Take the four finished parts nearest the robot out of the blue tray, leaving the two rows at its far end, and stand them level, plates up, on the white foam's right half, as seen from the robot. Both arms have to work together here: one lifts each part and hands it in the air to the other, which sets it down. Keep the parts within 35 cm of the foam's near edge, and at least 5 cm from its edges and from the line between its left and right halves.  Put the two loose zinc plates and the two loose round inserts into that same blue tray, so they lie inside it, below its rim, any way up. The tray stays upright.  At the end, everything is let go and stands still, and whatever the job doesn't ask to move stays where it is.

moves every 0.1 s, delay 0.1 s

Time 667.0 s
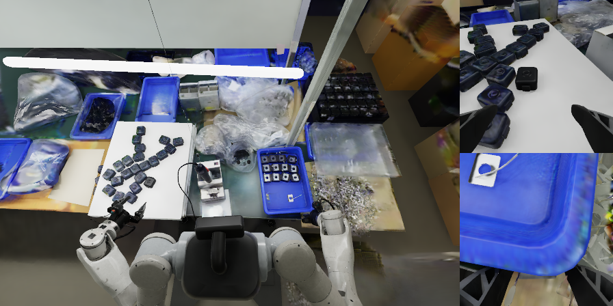C563 R596798306491594534597500524051e583714212 L384755315527556578594501466082e420734207

R500500500500500500500
hold
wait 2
R500501500
R500501500500500500475
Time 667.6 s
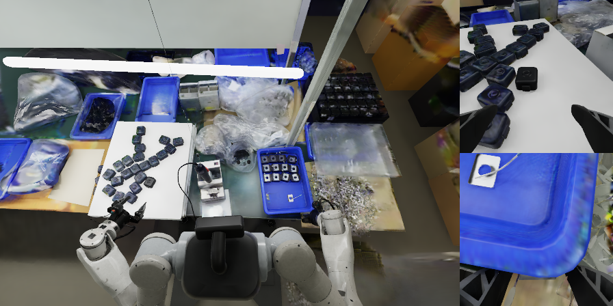C563 R596798306491594534597500524051e583715212 L384755315527556578594501466082e420734207

R500501499500500500475
R501501499500500500487
R501501499500500500488
R501501499499500500488
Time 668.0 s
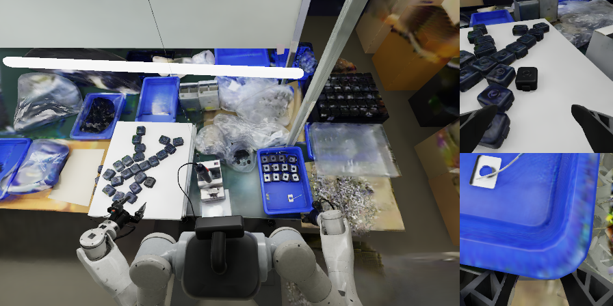C563 R596798306491593535597501524038e583714212 L384755315527556578594501466082e420734207

R501501499499500500488
R504481485
R508462472
R503448484500492499490
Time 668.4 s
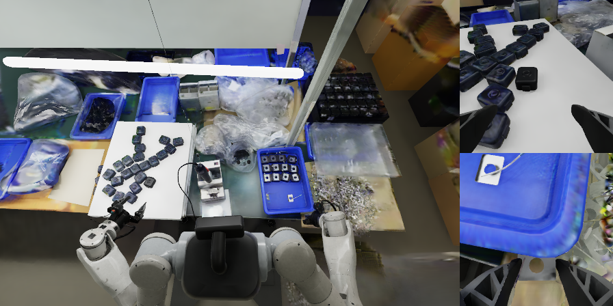C563 R597793302490594534597501524038e583711210 L384755315527556578594501466082e420734207

R496444500501484499490
R493442508501481499490
R493443506500481499490
R493443507501486498490
